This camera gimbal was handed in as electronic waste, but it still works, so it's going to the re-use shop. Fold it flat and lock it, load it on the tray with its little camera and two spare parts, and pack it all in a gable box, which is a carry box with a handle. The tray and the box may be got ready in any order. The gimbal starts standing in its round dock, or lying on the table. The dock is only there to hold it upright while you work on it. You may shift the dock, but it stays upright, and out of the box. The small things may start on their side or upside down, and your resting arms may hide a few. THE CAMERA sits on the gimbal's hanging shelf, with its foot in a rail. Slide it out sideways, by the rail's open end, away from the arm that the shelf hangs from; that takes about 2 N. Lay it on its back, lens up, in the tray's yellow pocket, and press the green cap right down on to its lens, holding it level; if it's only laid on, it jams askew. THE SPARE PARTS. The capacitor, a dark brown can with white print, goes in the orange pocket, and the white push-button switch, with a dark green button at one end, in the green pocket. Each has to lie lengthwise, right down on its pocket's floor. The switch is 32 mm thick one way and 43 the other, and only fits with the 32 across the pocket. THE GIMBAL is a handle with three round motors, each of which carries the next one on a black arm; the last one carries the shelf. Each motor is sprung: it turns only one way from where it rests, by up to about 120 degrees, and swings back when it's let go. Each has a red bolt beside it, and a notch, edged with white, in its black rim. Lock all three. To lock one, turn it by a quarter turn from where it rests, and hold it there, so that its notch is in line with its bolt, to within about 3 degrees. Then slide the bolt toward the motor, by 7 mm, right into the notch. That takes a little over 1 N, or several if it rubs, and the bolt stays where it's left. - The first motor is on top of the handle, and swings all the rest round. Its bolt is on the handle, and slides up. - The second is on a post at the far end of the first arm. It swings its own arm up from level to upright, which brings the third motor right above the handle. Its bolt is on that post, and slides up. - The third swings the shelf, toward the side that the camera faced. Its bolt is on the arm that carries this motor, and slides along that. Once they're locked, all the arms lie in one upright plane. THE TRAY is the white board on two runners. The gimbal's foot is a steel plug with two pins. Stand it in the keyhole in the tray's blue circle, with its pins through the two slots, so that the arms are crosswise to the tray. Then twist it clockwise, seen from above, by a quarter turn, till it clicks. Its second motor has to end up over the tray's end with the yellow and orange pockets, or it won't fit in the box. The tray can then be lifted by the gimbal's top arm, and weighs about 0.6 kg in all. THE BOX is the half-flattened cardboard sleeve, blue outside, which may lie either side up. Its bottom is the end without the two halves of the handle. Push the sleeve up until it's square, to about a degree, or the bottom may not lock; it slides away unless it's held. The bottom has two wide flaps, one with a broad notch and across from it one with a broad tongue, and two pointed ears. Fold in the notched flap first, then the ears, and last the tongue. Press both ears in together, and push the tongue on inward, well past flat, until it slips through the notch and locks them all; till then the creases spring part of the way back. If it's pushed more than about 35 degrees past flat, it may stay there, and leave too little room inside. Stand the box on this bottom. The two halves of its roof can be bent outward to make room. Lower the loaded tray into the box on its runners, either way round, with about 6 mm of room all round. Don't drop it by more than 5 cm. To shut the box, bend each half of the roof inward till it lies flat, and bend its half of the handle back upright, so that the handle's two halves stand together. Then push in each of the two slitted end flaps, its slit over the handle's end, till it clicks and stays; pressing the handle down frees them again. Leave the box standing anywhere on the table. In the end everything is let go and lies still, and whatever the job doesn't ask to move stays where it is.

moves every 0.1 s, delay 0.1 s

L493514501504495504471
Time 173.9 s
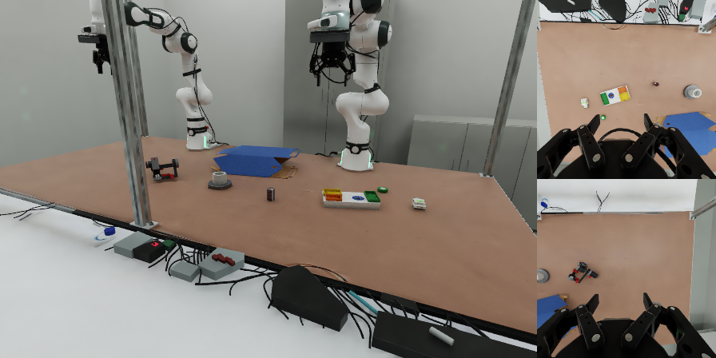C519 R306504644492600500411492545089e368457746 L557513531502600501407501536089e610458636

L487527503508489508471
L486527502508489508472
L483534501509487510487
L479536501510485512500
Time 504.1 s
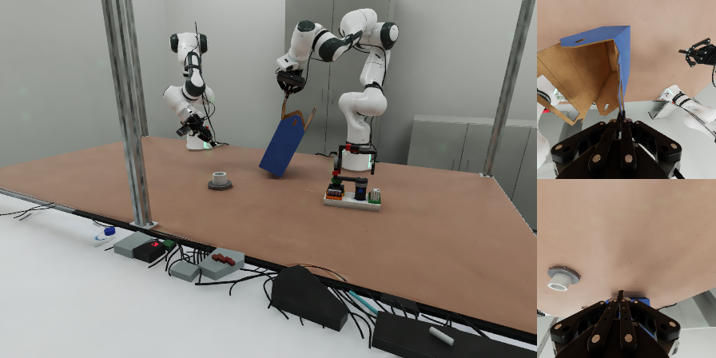C519 R432589646564577492513500599000e385459739 L523526642485579559404474510003e630455669

L489500488500503486496
L490501489500503487496
L491501490499503488496
L486501491499503488496
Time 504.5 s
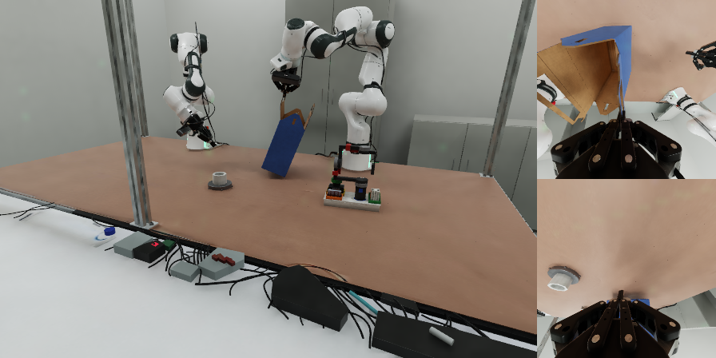C519 R432589646564577492513500599000e385459739 L520525642492580560402482511003e624454665

L481502492499503487496
L474504493499503486496
L468507493499503485496
L464509492499503485496
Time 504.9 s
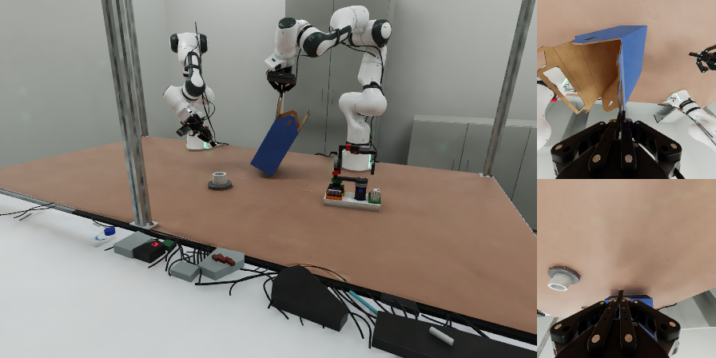C519 R432589646564577492513500599000e385459739 L515525643497581559401489510003e619454661

L462510492499503485496
L462510491499503485496
L462509491499503486496
L462509491499503486496
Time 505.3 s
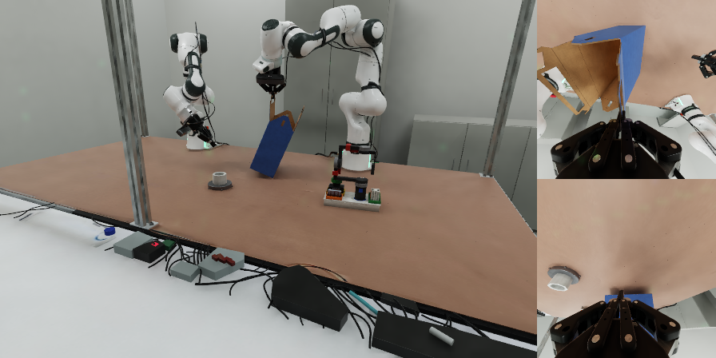C519 R432589646564577492513500599000e385459739 L506527644505581558401498510003e609455655

L463510491499503486496
L463513491499503486496
L463515490499503486496
L465517490499503486496
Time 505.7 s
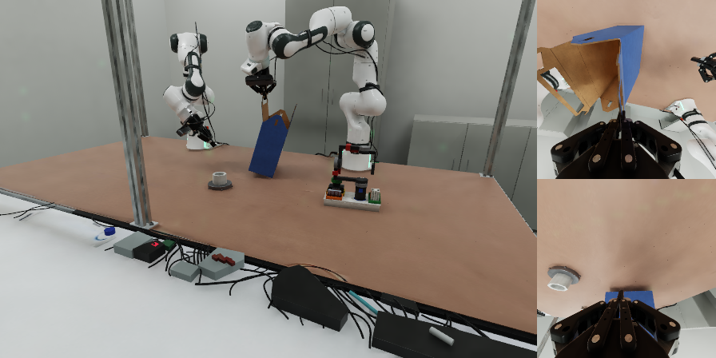C519 R432589646564577492513500599000e385459739 L496528646512581557401507511003e598458648

L469518489499502487496
L473518488499502488496
L482516487499502490496
L487515486499502491496
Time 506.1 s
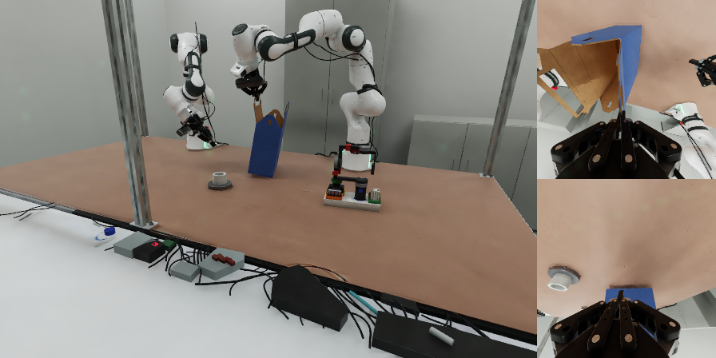C519 R432589646564577492513500599000e385459739 L487530647517580557401513511003e588462643

L490514486499502491496
L490514486499502491496
L490514486499502492496
L489514487499502492496
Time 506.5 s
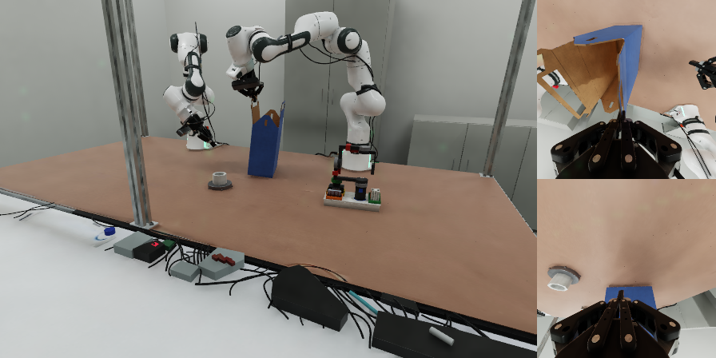C519 R432589646564577492513500599000e385459739 L484532647520580557402517511003e583465641

L489514487499502492496
L491514486499502492496
L493513486499502493496
L495512485499502494496
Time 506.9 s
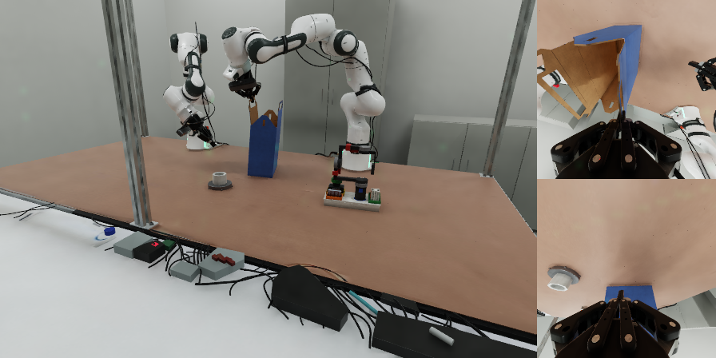C519 R432589646564577492513500599000e385459739 L481532648522579557403519511003e579467640

L498511485499502494496
L499511485499502495496
L500511485499502495496
L500511485499501495496
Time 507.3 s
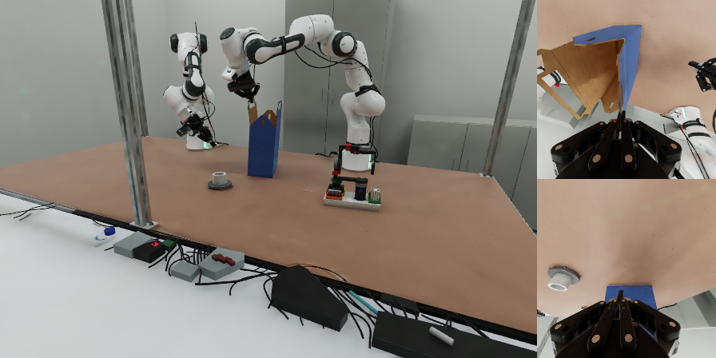C519 R432589646564577492513500599000e385459739 L481533648523579557403520512003e578468639

L500511485499501495496
L500511485499501495496
L500511485499502495496
L500511485499502495496
L498510486499501496496
L497509487500501496496
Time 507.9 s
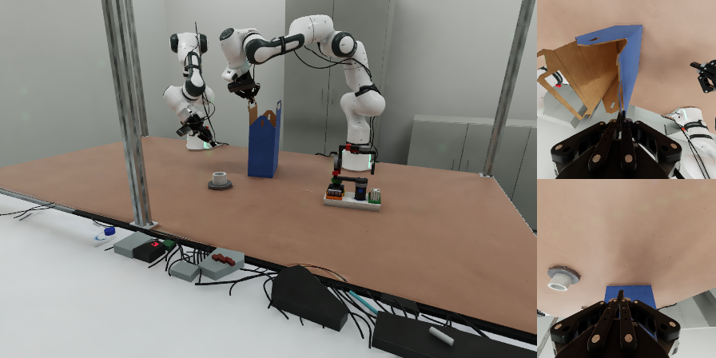C519 R432589646564577492513500599000e385459739 L481533647524579556403521512003e578468639

L498508488500501497496
L498507488500501497496
L499507488500501497496
L499507488500501497496
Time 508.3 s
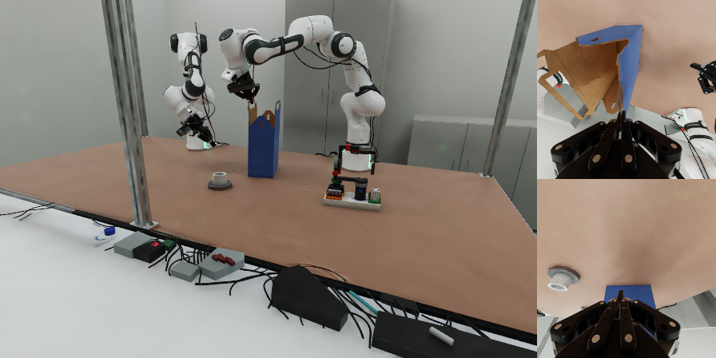C519 R432589646564577492513500599000e385459739 L481534647525579556403522512003e577469638

L499507488500501497496
L499507488500501497496
L499507488500501497496
L498506490
L497504492
L497503496
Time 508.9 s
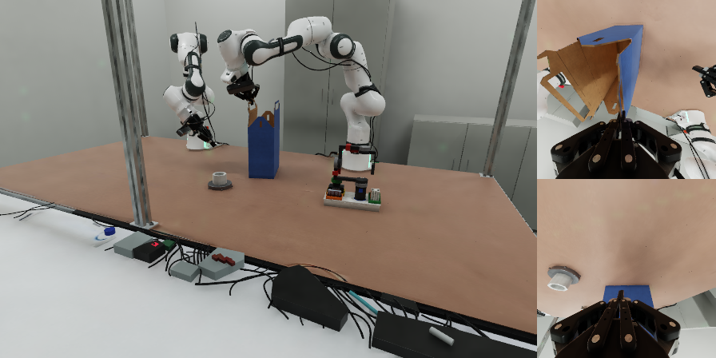C519 R432589646564577492513500599000e385459739 L481535645527578556404524513003e575470637

L498503497
L499504498
L499504498
L499504498
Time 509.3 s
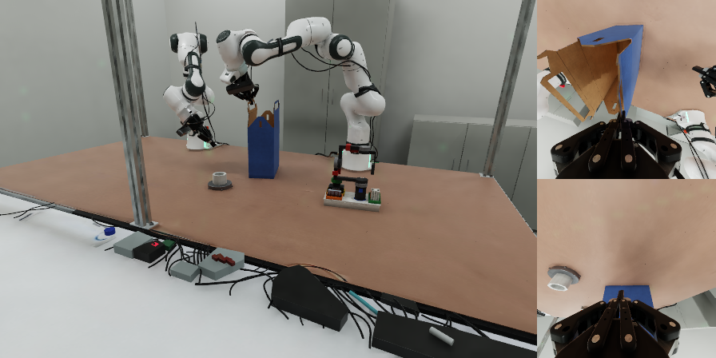C519 R432589646564577492513500599000e385459739 L481535644527578556404524513003e574471637

L499503498
L500502499
L500501499
L500500500
L500500500500500500540
L500500500500500500540
L500500500500500500540
L500499500500500500529
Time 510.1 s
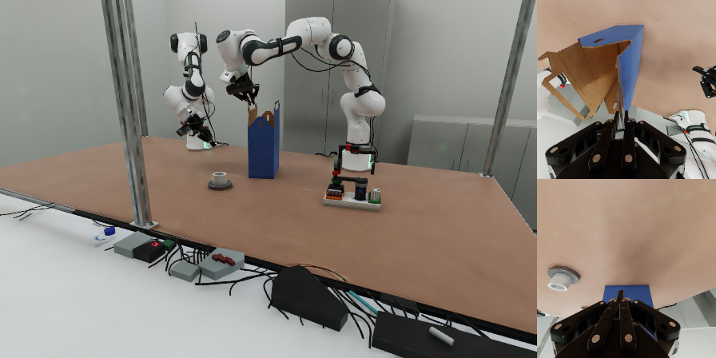C519 R432589646564577492513500599000e385459739 L481535644528578556404525513021e574471637

L500499500500500500518
L500498500500500500506
hold
hold
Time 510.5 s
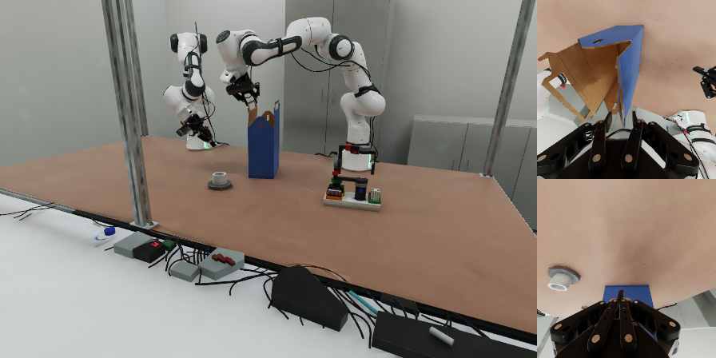C519 R432589646564577492513500599000e385459739 L481535644528578556404525513045e574471636

hold
hold
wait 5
R497485500 L495481487
R494469501 L490462474
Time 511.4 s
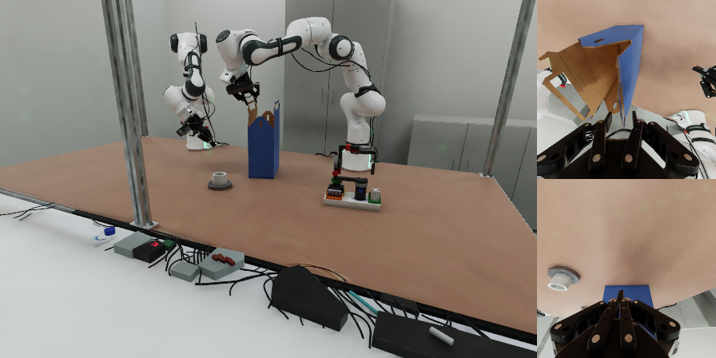C519 R432589646564577492513500599000e385458740 L481534644528578556404525513045e574471636

R492454502 L494457470496499508500
R490443504 L498462471493498516500
R491438506 L511473481490498521460
R492439508 L523479489488499525460
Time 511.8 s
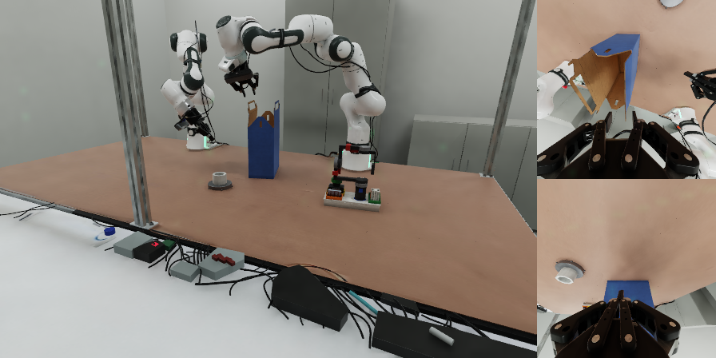C519 R430579644564576491512501599000e384457745 L479523636521581555402519510045e575471635

R494456509 L527488496490500519460
R498460508 L537493499488500520471
R501461508502501502500 L541497499487500521485
R507458507503502503500 L543501499486499524500
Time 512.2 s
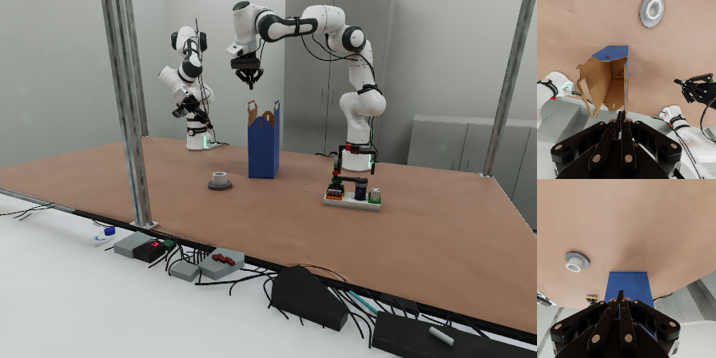C519 R429564645564576490513502599000e382454755 L482516634505589546400501509002e590461643

R513452506503502504500 L548501500485498525500
R512463505502501504500 L541503501489498520500
R517463505502501504500 L542505504489498520500
R519464505502501505500 L539506505489498522500
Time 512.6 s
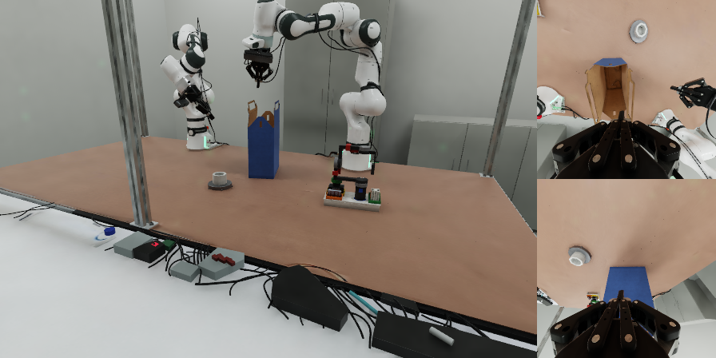C519 R432553645562578491513501599000e382453761 L490515634487594532402484509000e610455657

R516472504502501504500 L531507504492498519500
R519468503502501505500 L534507506490498520500
R521464503502501505500 L535507508488498521500
R517470503502501504500 L529506508491498518500
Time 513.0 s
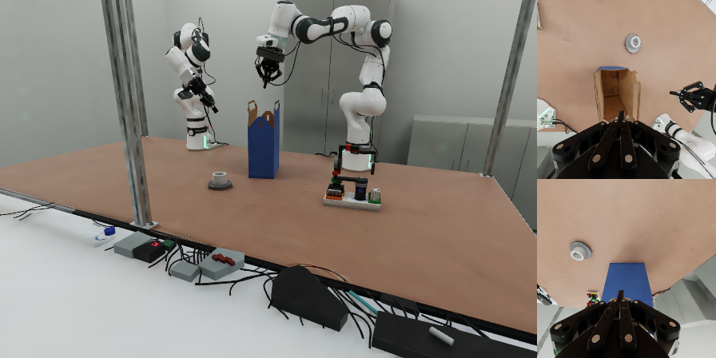C519 R437546646559580491513501599000e383453765 L497516634475594521404472511000e624455667

R520466503502502504500 L535506510492498518500
R521463504502502505500 L538505510492498518500
R517470504502502504500 L532504508494499515500
R521467503502501505500 L525504507497500512500
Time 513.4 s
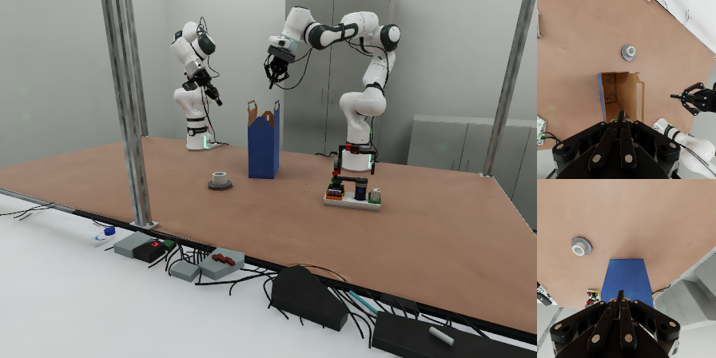C519 R443536645556582491514501599000e383453767 L504517636462592509409461513000e639459678

R523465503502501505500 L516503505499500509500
R518473502502501504500 L508502504501501507500e518511511
R523473500502502504500 L503502503502501507500
R527474499502502505500 L502502503502501506500
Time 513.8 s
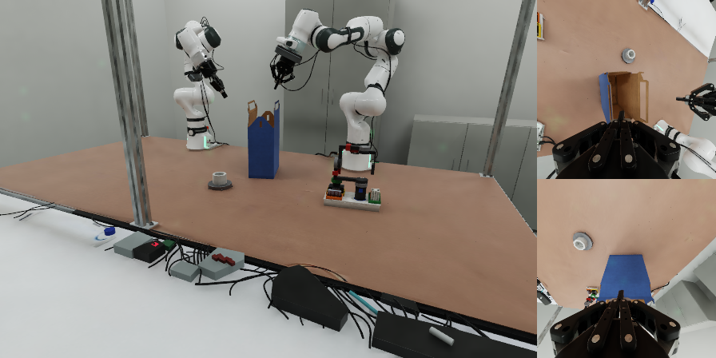C519 R450527646553584492514501599000e384453767 L509517637458591506410458513000e646463683

R531476498502502505500 L502502501501501506500
R535479496502501503500 L503502500501501506500
R536485493 L503501500501501506500
R536491490 L503501499502501506500
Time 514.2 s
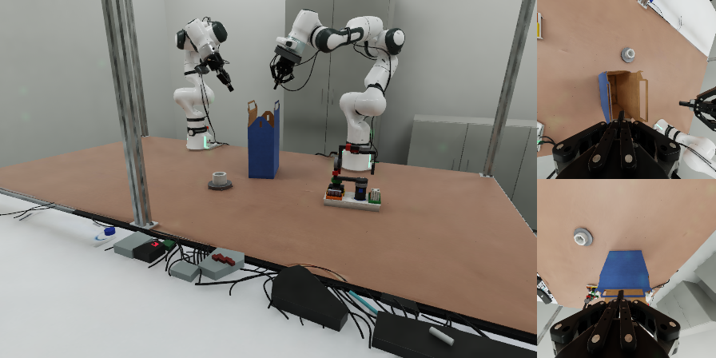C519 R458519647551586491515502599000e385453767 L509517638458591506410458514000e646463683

R538496487 L503501499502501506500
R540498485 L503501499502500506500
R540499485 L503501499502500506500
R538499484 L503501499502500506500
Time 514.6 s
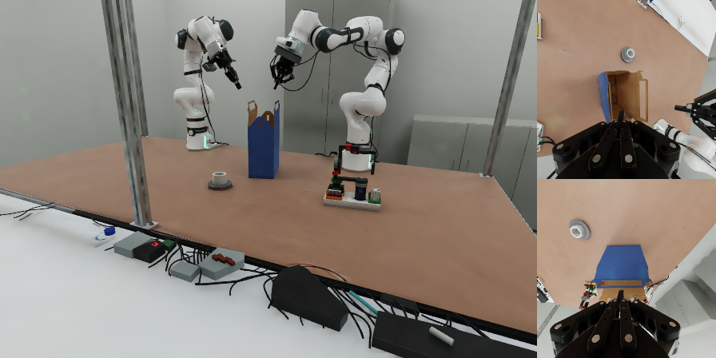C519 R468517646550586493514500599000e387454763 L508517638458591506410458514000e646463683

R533499485 L503501499502500506500
R524499487 L503501499502500506500
R520499488 L505502499501500505500
R517499488 L506501499500500504500
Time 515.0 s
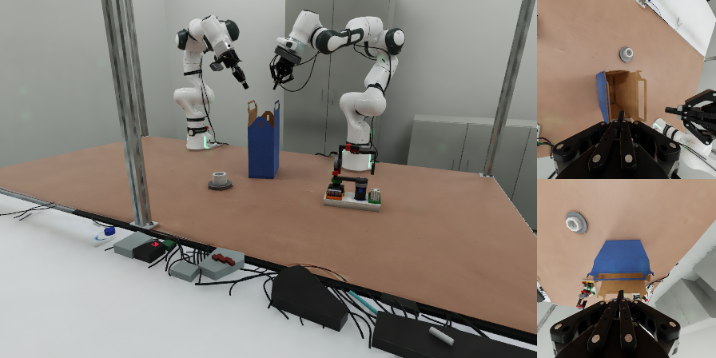C519 R476517645550586493514500599000e389454758 L508517638456589507412455513000e647463684

R517499489 L506499500
R518500489 L504498501
R518500490 L502498501
R518500490 L501498500
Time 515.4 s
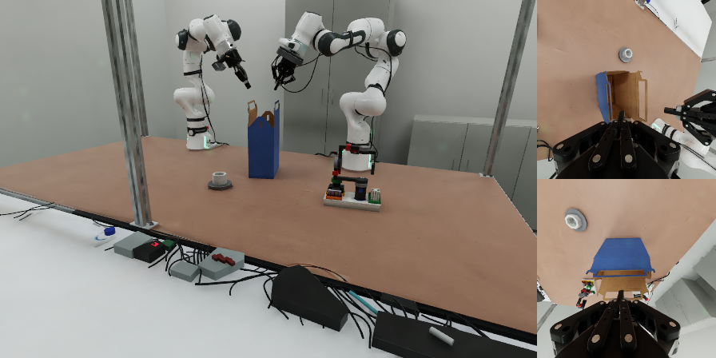C519 R479517644550586493514500599000e389455756 L509518637454589507412454513000e649464685

R517500490
R514500490
R511501490
R509501491
